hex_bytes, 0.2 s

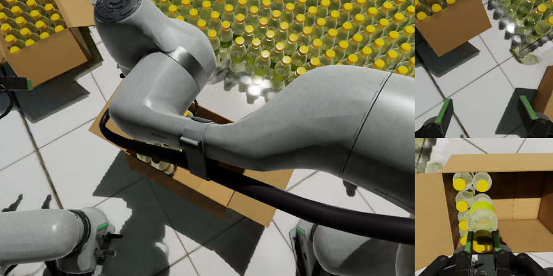R -123 614 259, 1 100 -2, 88 -1 -47, 30. L -486 555 297, 3 90 44, 100 -4 1, 90. Camera 925, -3 96 28, 100 3 0

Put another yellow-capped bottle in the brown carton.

80180598D800800800FFF800800800800800800018
